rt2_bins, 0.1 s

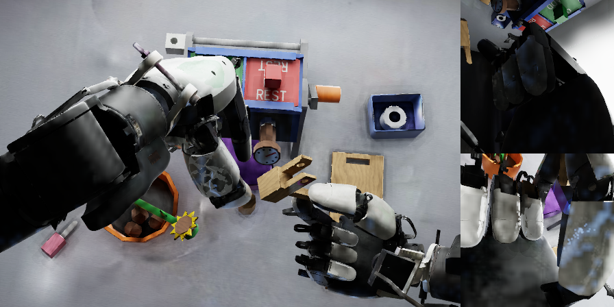R 383 -46 205, 77 57 28, 20 -63 75, 8, tips 44 89 65, 45 56 70, 27 74 5, 40 74 -9, 51 73 -27. L 381 31 285, -22 -87 -44, 89 0 -45, 37, tips 35 -105 71, 35 -41 72, 12 -75 5, 24 -76 -10, 38 -78 -26. Camera 229 24 890, 27 3 -96, 11 -99 0

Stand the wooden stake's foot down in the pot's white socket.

0 128 134 133 136 138 120 255 128 128 128 128 128 128 128 128 128 128 128 128 128 128 128 128 128 128 128 128 128 137 128 128 128 128 128 128 128 128 128 128 128 128 128 128 128
